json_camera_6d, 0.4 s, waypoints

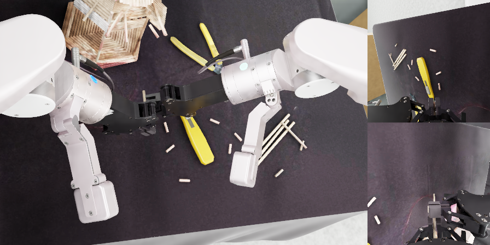R -55 -18 690, -89 26 37, -44 -25 -87, 5. L -56 8 682, 43 25 87, -89 26 37, 3. Camera 709, 32 -36 -87
{"right": {"position": [-0.055, -0.018, 0.690], "rotation": [0.133, 0.933, -0.335, -0.436, -0.248, -0.865], "gripper": 0.005}, "left": {"position": [-0.056, 0.008, 0.682], "rotation": [0.136, 0.932, -0.337, -0.892, 0.263, 0.368], "gripper": 0.003}}

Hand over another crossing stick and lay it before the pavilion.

{"right": {"position": [-0.031, -0.018, 0.689], "rotation": [0.133, 0.933, -0.335, -0.437, -0.248, -0.865], "gripper": 0.018}, "left": {"position": [-0.061, 0.010, 0.682], "rotation": [0.136, 0.932, -0.335, -0.906, 0.254, 0.340], "gripper": 0.000}}
